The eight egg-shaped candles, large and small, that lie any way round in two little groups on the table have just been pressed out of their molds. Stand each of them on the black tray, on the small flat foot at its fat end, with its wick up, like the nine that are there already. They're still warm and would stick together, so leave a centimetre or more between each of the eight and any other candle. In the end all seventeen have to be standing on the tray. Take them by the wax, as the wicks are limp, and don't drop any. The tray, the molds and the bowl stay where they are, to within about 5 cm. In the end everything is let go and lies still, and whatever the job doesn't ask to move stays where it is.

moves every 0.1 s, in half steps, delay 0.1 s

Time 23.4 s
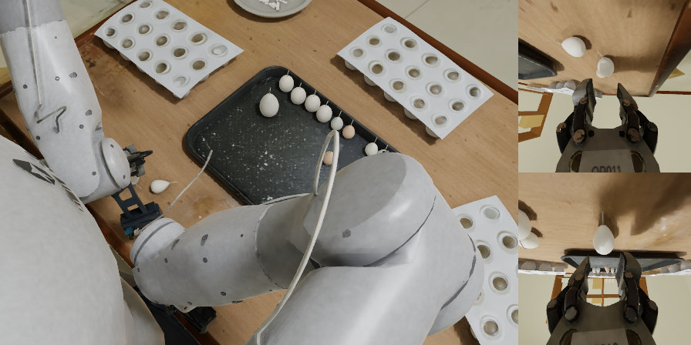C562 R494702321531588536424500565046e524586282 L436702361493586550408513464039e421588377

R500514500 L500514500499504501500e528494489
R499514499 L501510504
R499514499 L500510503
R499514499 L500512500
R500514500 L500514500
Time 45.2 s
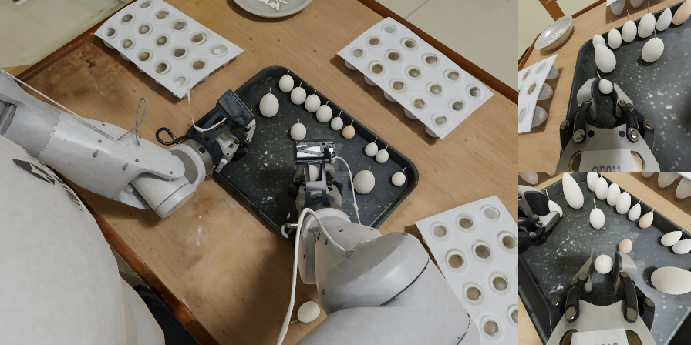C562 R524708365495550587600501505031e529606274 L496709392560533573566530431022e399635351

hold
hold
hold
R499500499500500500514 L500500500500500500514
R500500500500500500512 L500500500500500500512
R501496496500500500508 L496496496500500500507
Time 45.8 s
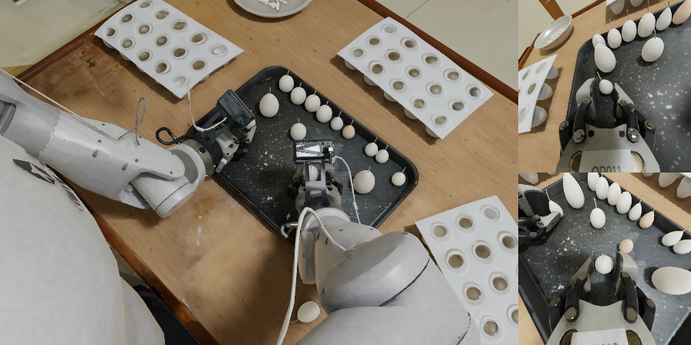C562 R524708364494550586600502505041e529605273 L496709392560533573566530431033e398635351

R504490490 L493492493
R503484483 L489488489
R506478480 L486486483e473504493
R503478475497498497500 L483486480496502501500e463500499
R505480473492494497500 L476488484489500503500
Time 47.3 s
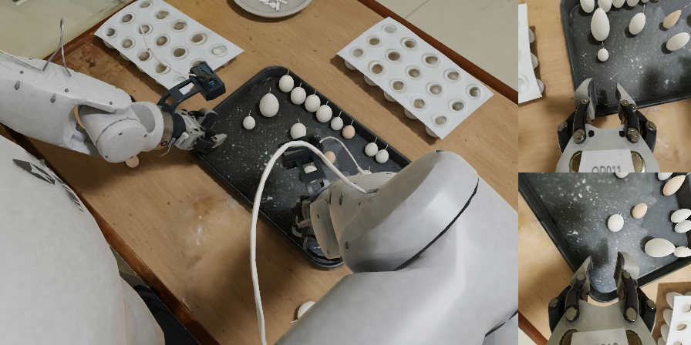C562 R523700343489587549594493533038e529575276 L481702380561571536558492419033e373620363

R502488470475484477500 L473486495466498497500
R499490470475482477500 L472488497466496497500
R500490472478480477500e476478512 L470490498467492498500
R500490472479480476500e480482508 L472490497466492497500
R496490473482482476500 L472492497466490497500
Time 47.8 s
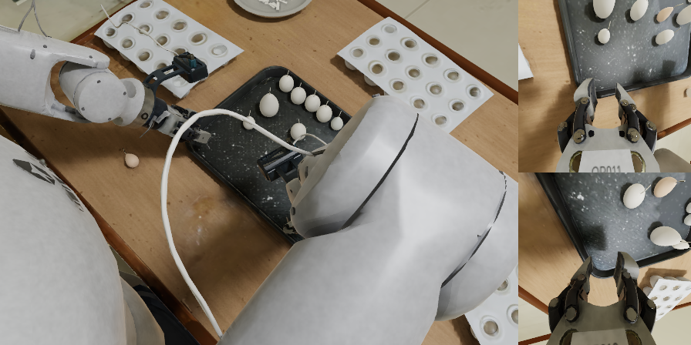C562 R524698333504597523584484552038e520566282 L473699376562578511560462430033e365613364

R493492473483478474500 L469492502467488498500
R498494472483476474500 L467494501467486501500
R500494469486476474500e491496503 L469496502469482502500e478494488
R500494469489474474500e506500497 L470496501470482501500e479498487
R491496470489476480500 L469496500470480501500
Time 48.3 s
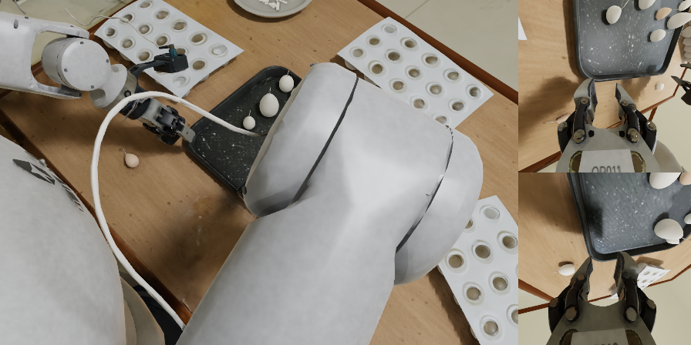C562 R524697324525596513566474571038e514564285 L465697374562579494568443454033e359610363

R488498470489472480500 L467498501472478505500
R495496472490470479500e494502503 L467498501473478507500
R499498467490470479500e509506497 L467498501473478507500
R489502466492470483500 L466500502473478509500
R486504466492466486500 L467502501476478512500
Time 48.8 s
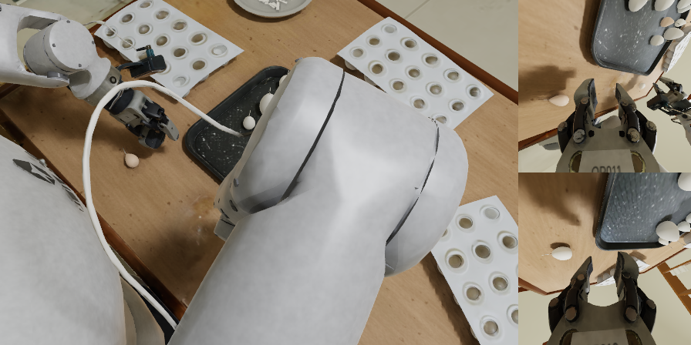C562 R522696316539591513539471588038e512564286 L457697373559579484578439485033e355607362

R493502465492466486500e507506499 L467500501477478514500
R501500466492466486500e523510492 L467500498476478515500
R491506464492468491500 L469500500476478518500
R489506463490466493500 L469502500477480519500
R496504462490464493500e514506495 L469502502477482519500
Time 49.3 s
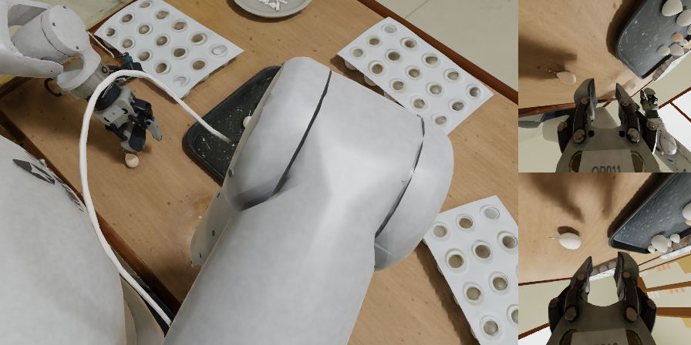C562 R521697309544588519508475596038e511565287 L450697372551583477586450511033e354606362

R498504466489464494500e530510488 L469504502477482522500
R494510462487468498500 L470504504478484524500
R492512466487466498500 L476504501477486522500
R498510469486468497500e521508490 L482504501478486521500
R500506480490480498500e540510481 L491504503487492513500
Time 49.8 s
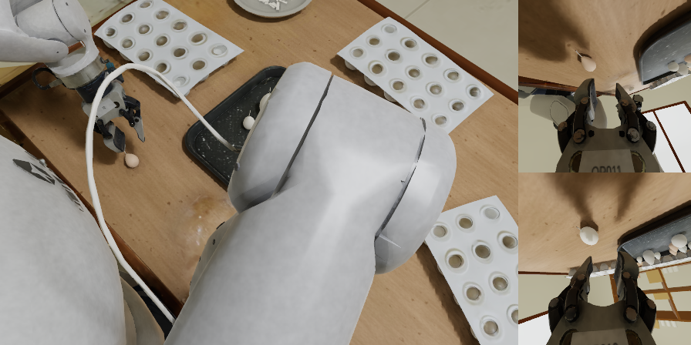C562 R521698300541588525471487595038e513566286 L441698371536586464591477534033e356607363

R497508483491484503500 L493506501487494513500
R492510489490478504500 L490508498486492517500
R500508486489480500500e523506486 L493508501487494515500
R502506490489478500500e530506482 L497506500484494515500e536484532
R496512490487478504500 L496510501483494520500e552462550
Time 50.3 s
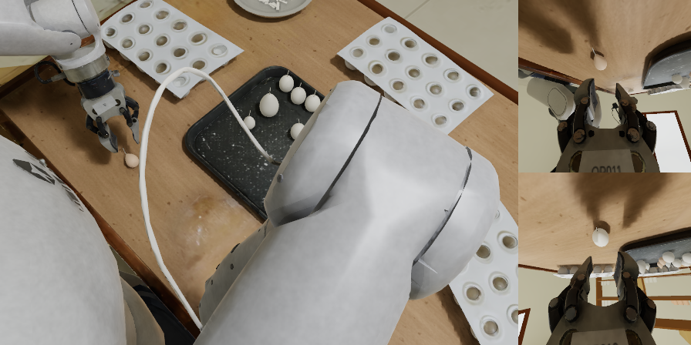C562 R521700297536590524455495589038e518567283 L439699369528584453591494542033e361608366

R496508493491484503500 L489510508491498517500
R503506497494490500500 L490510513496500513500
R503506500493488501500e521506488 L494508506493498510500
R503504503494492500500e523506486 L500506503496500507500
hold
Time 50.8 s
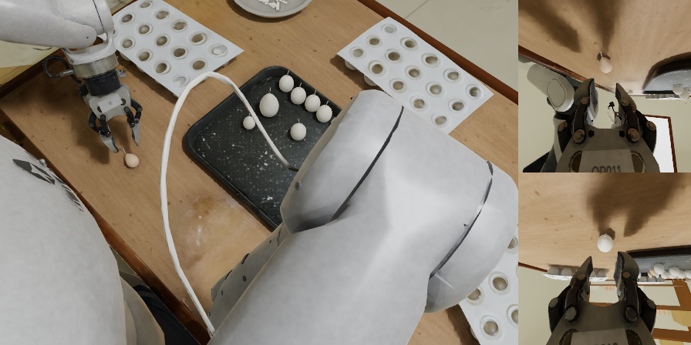C562 R521702295533592521445501583038e520567282 L437702371519583447590507543033e369603373

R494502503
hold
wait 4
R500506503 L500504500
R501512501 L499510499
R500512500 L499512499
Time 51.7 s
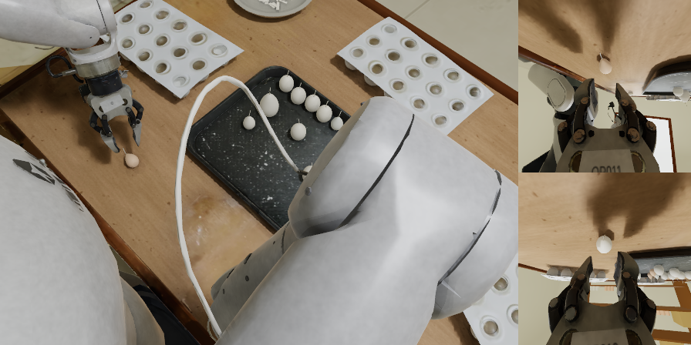C562 R520703296532592521445501583038e522569281 L438702371519583447590507543033e371602373

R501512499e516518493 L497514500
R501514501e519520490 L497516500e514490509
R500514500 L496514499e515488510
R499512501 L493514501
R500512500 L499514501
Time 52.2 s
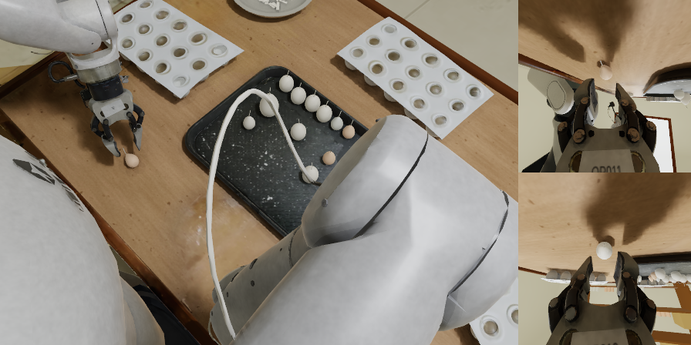C562 R520706296532592521445501583038e524572281 L437705370519583447590507543033e373602374

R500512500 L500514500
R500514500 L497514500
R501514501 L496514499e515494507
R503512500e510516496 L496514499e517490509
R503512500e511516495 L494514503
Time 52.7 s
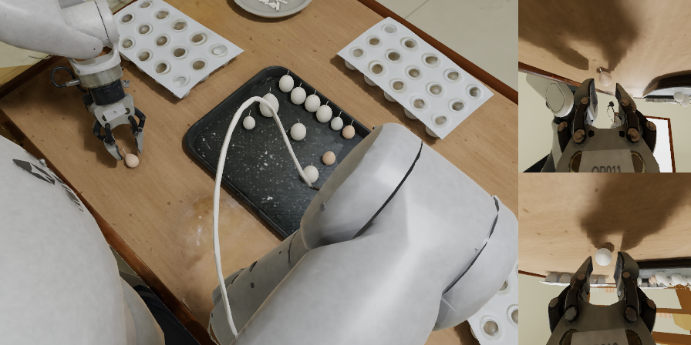C562 R520709296532592521444501583038e524576281 L437709370519583447590507543033e376603375

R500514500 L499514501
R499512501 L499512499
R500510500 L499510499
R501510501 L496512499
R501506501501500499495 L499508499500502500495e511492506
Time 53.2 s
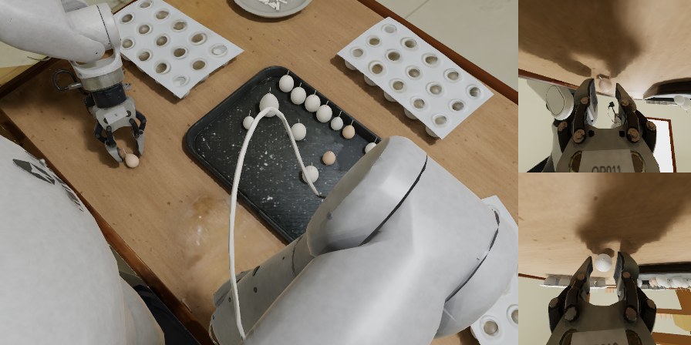C562 R520712296532592521445501583038e525579281 L437711371519583447590507543033e378603375

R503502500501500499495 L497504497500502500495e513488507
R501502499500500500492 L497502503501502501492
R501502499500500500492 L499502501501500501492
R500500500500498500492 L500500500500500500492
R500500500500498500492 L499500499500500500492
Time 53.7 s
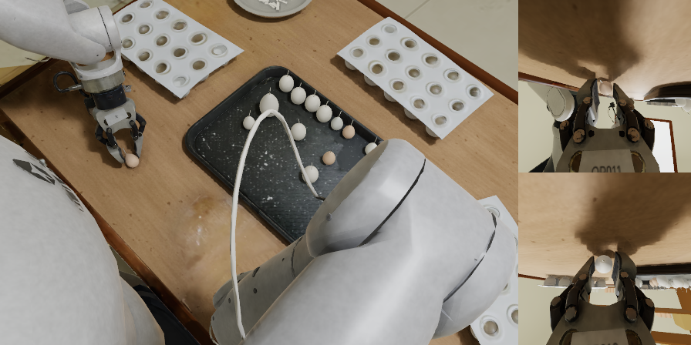C562 R520713296533592521445500583030e525579281 L437712370518583447590507543023e379602376

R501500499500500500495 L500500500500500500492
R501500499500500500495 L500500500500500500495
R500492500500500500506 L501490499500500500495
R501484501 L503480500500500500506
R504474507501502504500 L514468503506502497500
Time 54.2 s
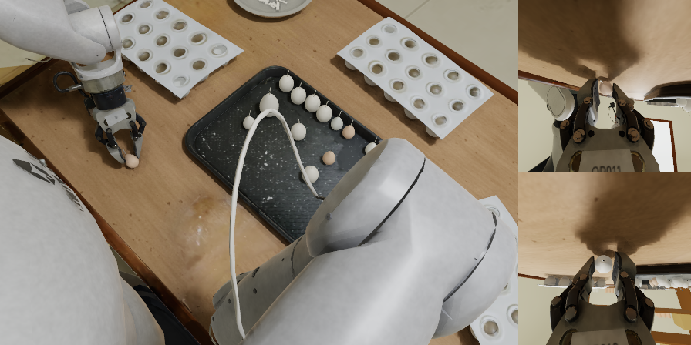C562 R520711296533592521445500583030e526577280 L437711370518583447590508542022e378601376

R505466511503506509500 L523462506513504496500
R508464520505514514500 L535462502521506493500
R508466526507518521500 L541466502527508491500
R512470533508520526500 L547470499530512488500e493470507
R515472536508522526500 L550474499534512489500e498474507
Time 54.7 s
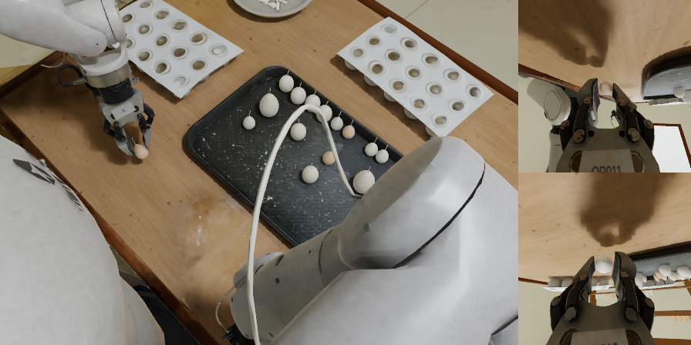C562 R520704300519596520456490589030e531570273 L446703372521591465592493538022e375596377

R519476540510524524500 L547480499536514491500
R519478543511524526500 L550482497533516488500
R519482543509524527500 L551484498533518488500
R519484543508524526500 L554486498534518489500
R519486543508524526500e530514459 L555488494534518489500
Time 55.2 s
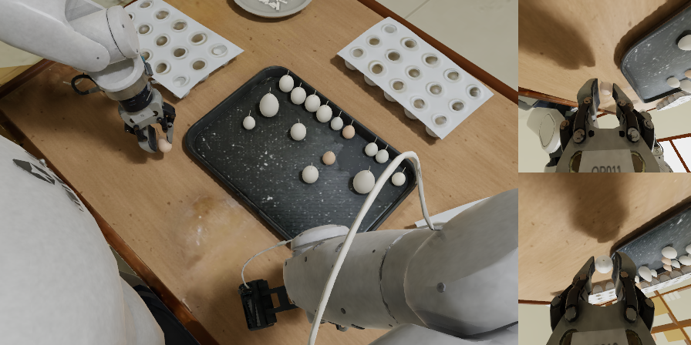C562 R523700308502597524478477595030e537567264 L456700373525596490595478522022e376594378

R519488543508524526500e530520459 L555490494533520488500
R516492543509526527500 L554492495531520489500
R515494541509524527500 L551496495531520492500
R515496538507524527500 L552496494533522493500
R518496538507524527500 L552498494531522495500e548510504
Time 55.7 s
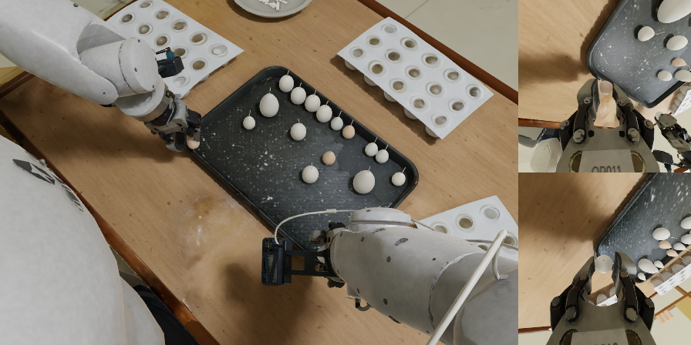C562 R527698319482593533509468594030e544572256 L472698374534592518594466493022e385598378

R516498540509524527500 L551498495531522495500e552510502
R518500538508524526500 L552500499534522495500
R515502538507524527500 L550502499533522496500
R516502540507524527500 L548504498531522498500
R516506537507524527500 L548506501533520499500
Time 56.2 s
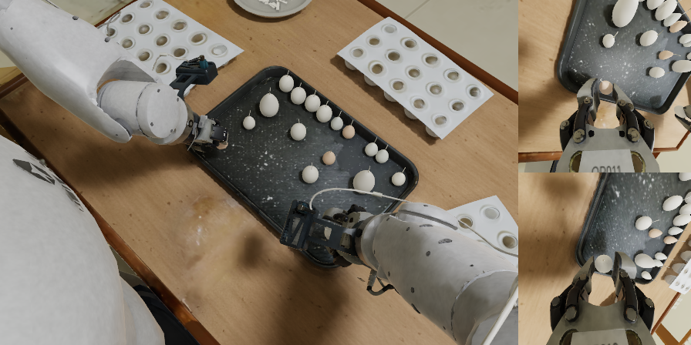C562 R530697328469585544535467588030e546580253 L484697374543583535589468467022e396601378

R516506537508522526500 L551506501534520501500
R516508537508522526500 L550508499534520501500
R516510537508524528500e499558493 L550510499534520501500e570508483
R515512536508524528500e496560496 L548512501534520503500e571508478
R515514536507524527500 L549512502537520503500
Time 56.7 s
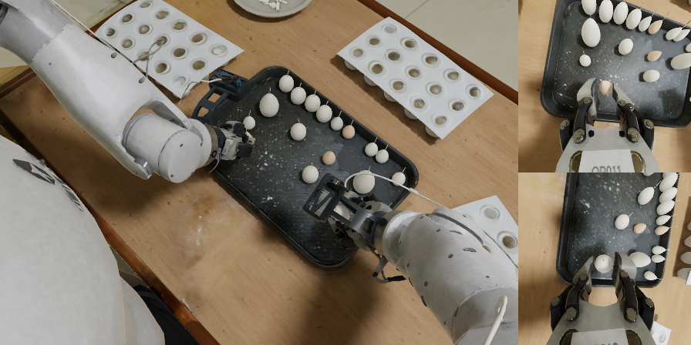C562 R534698339459570558562475574030e546594252 L498699374551569552580484442022e412606373

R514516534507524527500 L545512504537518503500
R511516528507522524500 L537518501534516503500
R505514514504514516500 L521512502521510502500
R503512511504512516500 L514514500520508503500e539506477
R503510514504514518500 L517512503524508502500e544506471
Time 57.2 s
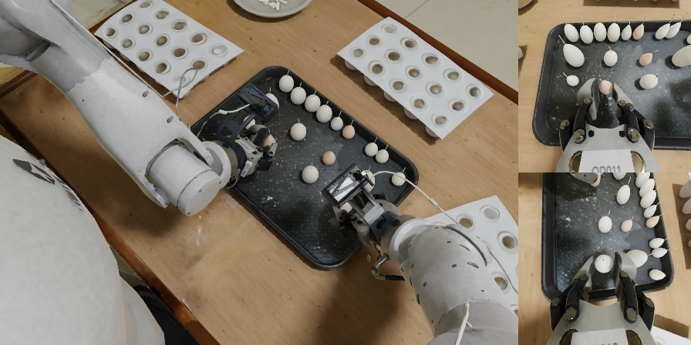C562 R536701345457559569578486561030e543605253 L506702375556555562573503431022e424611366

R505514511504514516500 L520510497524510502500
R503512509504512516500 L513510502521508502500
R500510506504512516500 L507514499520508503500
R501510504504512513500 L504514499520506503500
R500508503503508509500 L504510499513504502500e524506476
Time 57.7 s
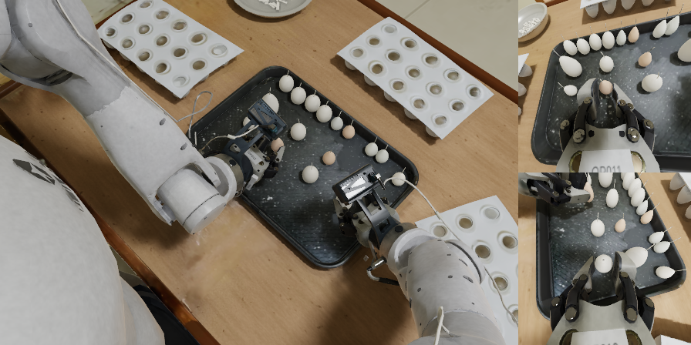C562 R537704347458550576586495551030e540612253 L510704375560543567567518428022e431614360

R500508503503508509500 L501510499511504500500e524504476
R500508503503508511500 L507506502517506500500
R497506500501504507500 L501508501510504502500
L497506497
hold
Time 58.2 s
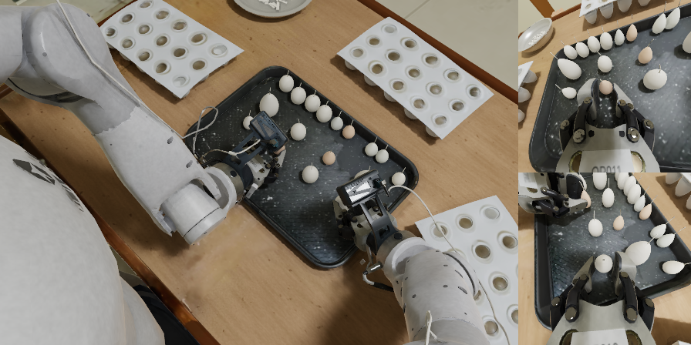C562 R537706348459547578588500547030e539616253 L510706375562538569565524428022e435616355

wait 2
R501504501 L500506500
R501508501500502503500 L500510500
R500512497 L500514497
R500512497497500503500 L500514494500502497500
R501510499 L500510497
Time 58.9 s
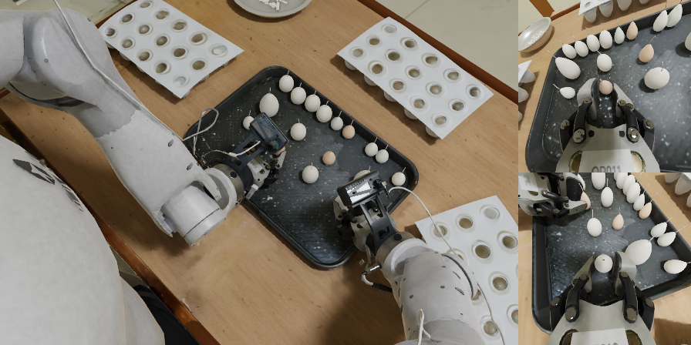C562 R537707348458546578589502546030e537618253 L511708375562537569565524428022e435617354

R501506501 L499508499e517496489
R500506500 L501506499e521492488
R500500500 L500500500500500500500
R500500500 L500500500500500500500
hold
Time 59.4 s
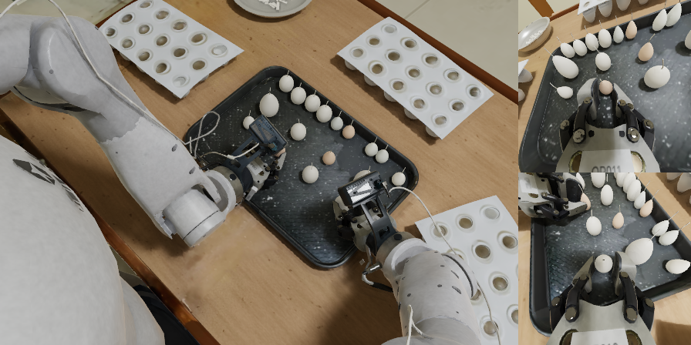C562 R537708348458546578589502546030e536619254 L511709375563537569565523428022e437617352

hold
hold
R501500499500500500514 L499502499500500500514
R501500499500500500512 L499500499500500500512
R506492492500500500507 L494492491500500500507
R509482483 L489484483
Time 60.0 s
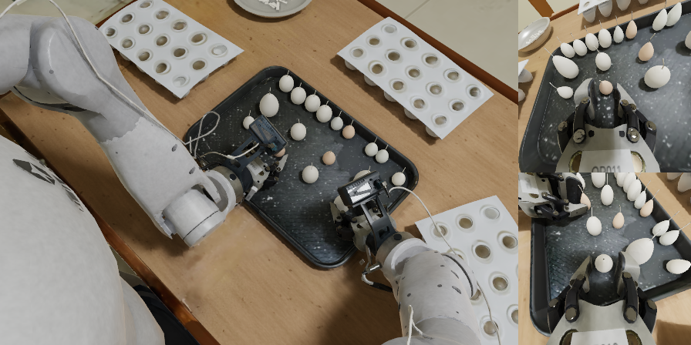C562 R537707348458546578589502546041e538617252 L511708374563536569565524428033e437616353

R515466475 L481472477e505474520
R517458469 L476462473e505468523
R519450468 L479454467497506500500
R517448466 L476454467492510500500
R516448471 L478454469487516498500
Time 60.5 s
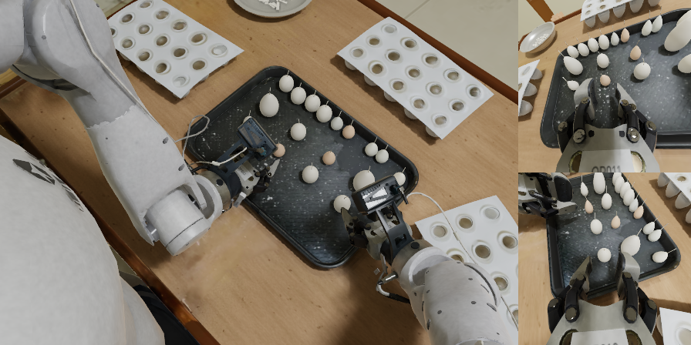C562 R541697340458546578589502546041e545608244 L505699367565538566563522425033e437608359

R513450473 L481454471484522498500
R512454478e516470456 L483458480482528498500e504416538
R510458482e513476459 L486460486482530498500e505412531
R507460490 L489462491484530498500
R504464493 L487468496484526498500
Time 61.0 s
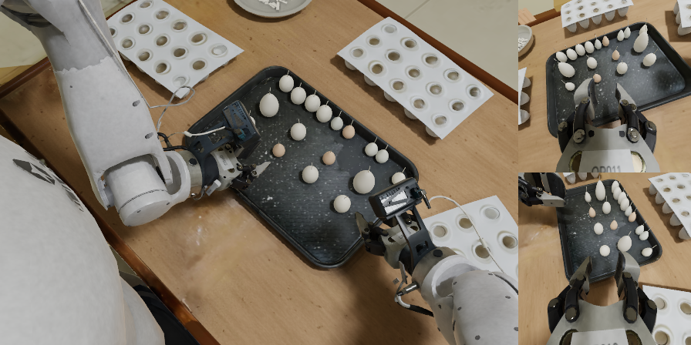C562 R545686335459546578589502546041e549600235 L502689360580545540542506410033e435592368

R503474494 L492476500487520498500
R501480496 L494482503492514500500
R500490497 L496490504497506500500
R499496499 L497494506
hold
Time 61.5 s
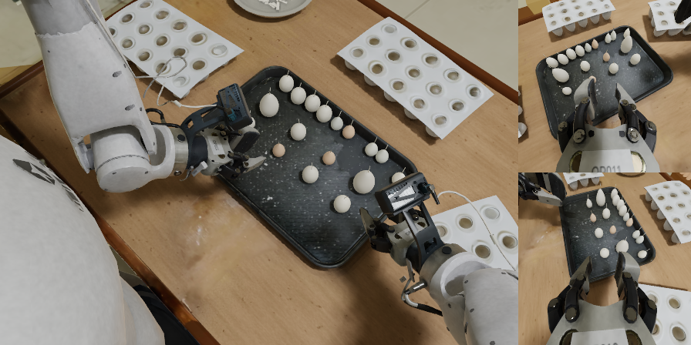C562 R545682334458546578589502546041e550597232 L501685360584547528532500405033e434583371

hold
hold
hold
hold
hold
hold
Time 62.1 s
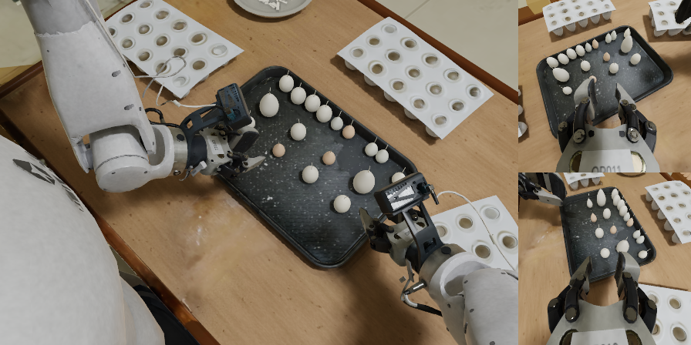C562 R545682334458546578589502546041e550597232 L501685360584547528532500405033e434583371

hold
hold
hold
hold
hold
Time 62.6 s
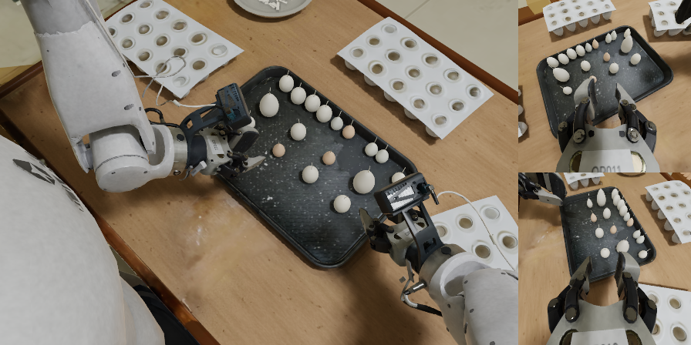C562 R545682334458546578589502546041e550597232 L501685360584547528532500405033e434583371

hold
hold
hold
hold
hold
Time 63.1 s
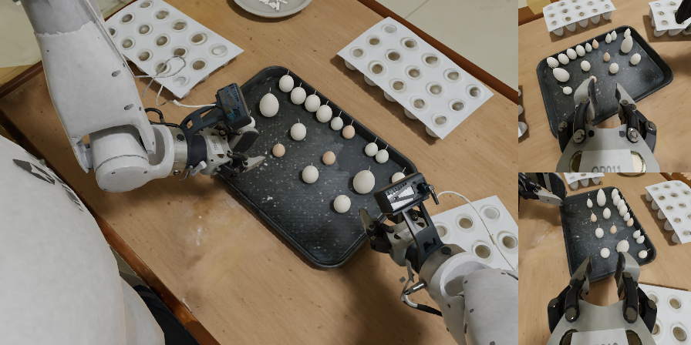C562 R545682334458546578589502546041e550597232 L501685360584547528532500405033e434583371

done
